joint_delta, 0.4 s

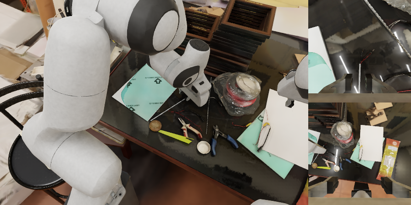R joints 0 -39 -1 -158 1 120 45, 333 -258 318, 1 2 -100, -1 -100 -2, 78. L joints -14 28 -6 -135 11 158 48, 455 88 33, -6 4 -100, -53 -85 -1, 23. Camera -98 22 833, 50 19 -85, 35 -94 0

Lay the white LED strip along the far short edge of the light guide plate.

L505505497502496502504501
